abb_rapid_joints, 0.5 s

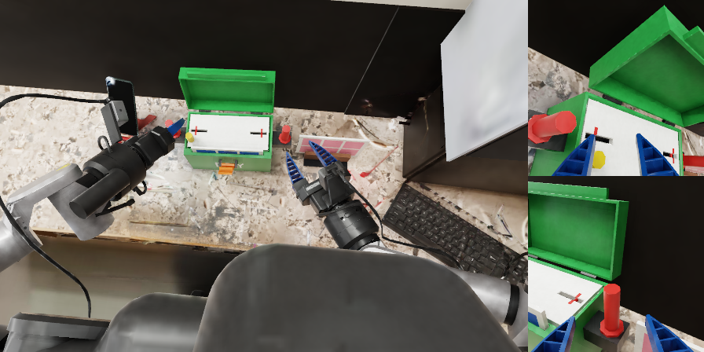R joints -24 -52 74 -112 69 41 20, 385 -45 170, 82 53 -19, 54 -84 0, 54. L joints 0 74 -27 -123 15 22 -10, 416 239 190, 76 -36 -54, 15 -72 68, 32. Camera 125 17 914, 26 2 -97, 8 -100 0
T_ROB_R: MoveAbsJ [-24.5,-51.5,74.2,-112.0,69.1,41.4,20.1], vmax, fine, tool0;
T_ROB_R: g_MoveTo 54.1;
T_ROB_L: MoveAbsJ [0.3,74.1,-26.9,-123.2,15.5,21.5,-9.7], vmax, fine, tool0;
T_ROB_L: g_MoveTo 32.0;

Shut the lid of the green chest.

T_ROB_R: MoveAbsJ [-23.5,-53.3,74.2,-113.9,69.9,41.8,20.4], vmax, fine, tool0;
T_ROB_R: g_MoveTo 59.9;
T_ROB_L: MoveAbsJ [-17.1,77.0,-32.5,-126.2,34.3,41.0,-12.8], vmax, fine, tool0;
T_ROB_L: g_MoveTo 32.1;
